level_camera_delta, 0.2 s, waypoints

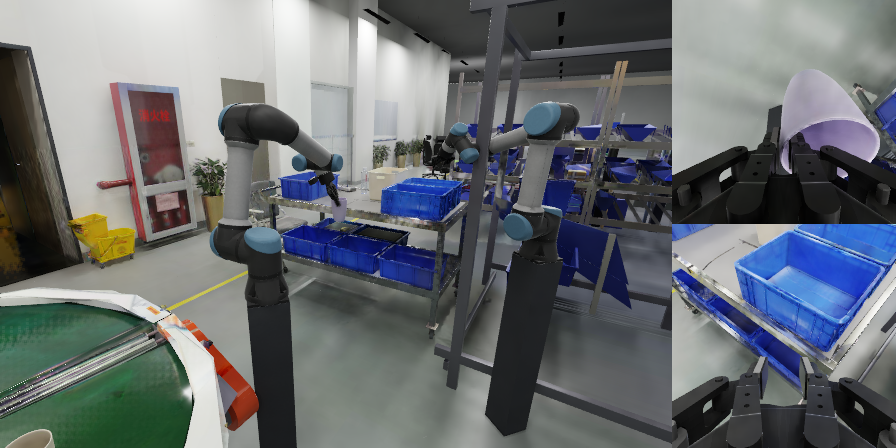R 571 237 1857, -10 70 71, 99 0 14, 30. L 8 375 1558, 42 91 -6, 14 0 99, 7. Camera 646, 0 30 95, 100 0 0

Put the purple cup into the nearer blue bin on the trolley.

R422502504495480495500 L500500500500500500493
